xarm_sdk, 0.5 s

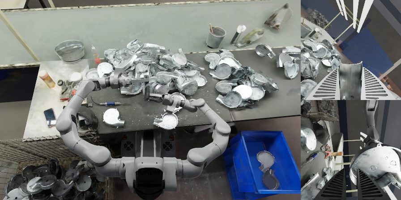R 528 14 265, 18 98 6, 5 -7 100, 28. L 568 29 428, 15 -99 -3, -65 -12 75, 57. Camera -107 13 1402, 47 -1 -88, 2 -100 2
right.set_servo_cartesian([528.4, 14.1, 264.6, 86.3, -3.6, 169.9])
right.set_gripper_position(199)
left.set_servo_cartesian([568.2, 29.1, 427.6, 92.1, -41.7, 7.4])
left.set_gripper_position(406)

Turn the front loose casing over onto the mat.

right.set_servo_cartesian([513.7, -45.5, 289.1, 86.6, -3.7, 169.7])
right.set_gripper_position(210)
left.set_servo_cartesian([544.1, 31.8, 366.9, 111.1, -46.6, -13.9])
left.set_gripper_position(116)
